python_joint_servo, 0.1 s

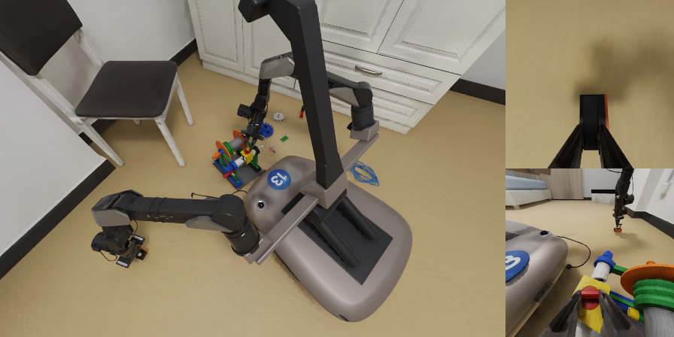R joints 30 144 -83 -3 34 -83, 281 0 230, -26 70 -66, 94 35 0, 21. L joints 40 167 -102 -9 -20 5, 297 655 85, 17 8 -98, 44 -90 0, 16. Camera -182 429 1061, 38 -38 -85, -71 -71 0
right.servo_j([0.527, 2.512, -1.441, -0.048, 0.596, -1.455])
right.gripper.move(0.021)
left.servo_j([0.698, 2.908, -1.787, -0.159, -0.345, 0.095])
left.gripper.move(0.016)

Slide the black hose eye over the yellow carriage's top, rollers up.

right.servo_j([0.525, 2.513, -1.436, -0.053, 0.597, -1.456])
right.gripper.move(0.034)
left.servo_j([0.701, 2.845, -1.708, -0.169, -0.348, 0.111])
left.gripper.move(0.000)
